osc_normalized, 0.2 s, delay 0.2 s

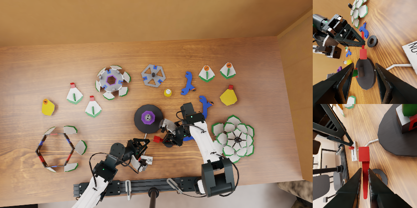R 225 -80 77, -33 68 -66, 71 -28 -65, 13. L 209 12 98, 31 -80 -51, -58 27 -77, 47. Camera 271 -28 1115, 12 -2 -99, -4 -100 1

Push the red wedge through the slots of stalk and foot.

[0.001, 0.000, -0.005, -0.002, 0.003, 0.000, 1.00, 0.002, 0.004, 0.000, 0.000, 0.000, 0.000, 0.06]
